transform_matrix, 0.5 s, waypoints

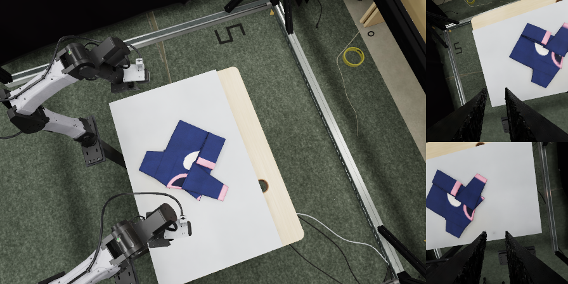R 249 -193 245, 32 -2 -95, -20 -98 -5, 33. L 282 292 278, 42 -2 -91, -26 -96 -9, 32. Camera 383 -209 1218, 8 23 -97, 94 -33 0
right matrix: 0.925 -0.201 0.323 0.249 -0.207 -0.978 -0.017 -0.193 0.319 -0.051 -0.946 0.245; gripper: 0.033
left matrix: 0.871 -0.261 0.417 0.282 -0.277 -0.961 -0.024 0.292 0.407 -0.095 -0.909 0.278; gripper: 0.032

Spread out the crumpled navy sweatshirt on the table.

right matrix: 0.765 -0.637 0.093 0.199 -0.637 -0.770 -0.032 -0.023 0.092 -0.034 -0.995 0.132; gripper: 0.032
left matrix: 0.530 -0.802 0.276 0.313 -0.802 -0.580 -0.142 0.251 0.274 -0.146 -0.951 0.212
